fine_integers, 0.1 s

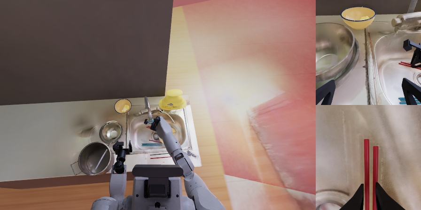R 648 40 19, 8 26 -96, 95 -30 0, 16. L 441 253 253, 93 2 -37, 2 -100 1, 89. Camera 60 8 1496, 49 -1 -87, 1 -100 1
64834,4018,1895,-23831,-17529,-3255,1583,44094,25295,25337,-25919,-348,-17618,8933

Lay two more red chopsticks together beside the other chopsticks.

64907,3776,1406,-23837,-17622,-3142,1656,44093,25296,25320,-25916,-329,-17609,8933
